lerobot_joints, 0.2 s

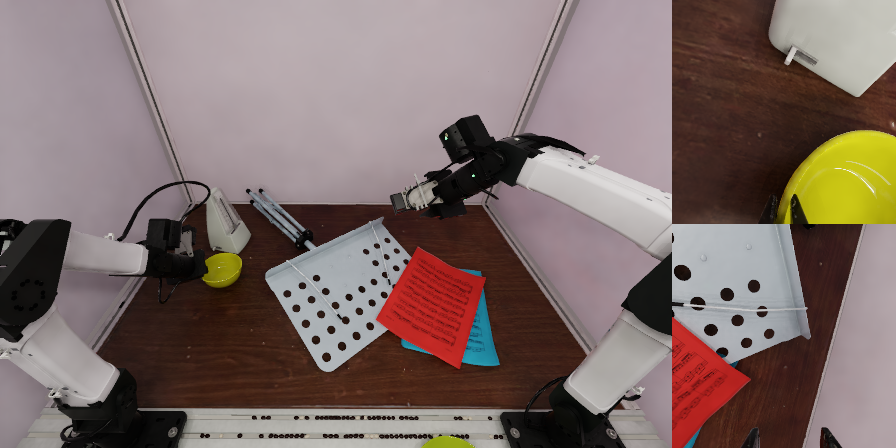R joints 30 95 96 -54 -2 -82, 376 -184 259, 52 32 -79, 76 26 60, 34. L joints 0 91 39 1 4 -17, 378 390 41, 63 -7 -77, 19 -95 25, 8. Camera -169 19 649, 78 0 -63, 0 -100 1
{"right_j1.pos": 29.5, "right_j2.pos": 94.6, "right_j3.pos": 96.4, "right_j4.pos": -53.7, "right_j5.pos": -2.0, "right_j6.pos": -81.6, "right_grip.pos": 35, "left_j1.pos": 0.2, "left_j2.pos": 90.9, "left_j3.pos": 39.4, "left_j4.pos": 1.4, "left_j5.pos": 4.3, "left_j6.pos": -17.5, "left_grip.pos": 9}

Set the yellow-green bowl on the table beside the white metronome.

{"right_j1.pos": 29.5, "right_j2.pos": 94.6, "right_j3.pos": 96.4, "right_j4.pos": -53.7, "right_j5.pos": -2.0, "right_j6.pos": -81.6, "right_grip.pos": 36, "left_j1.pos": 0.2, "left_j2.pos": 91.2, "left_j3.pos": 39.1, "left_j4.pos": 2.0, "left_j5.pos": 4.3, "left_j6.pos": -17.5, "left_grip.pos": 36}
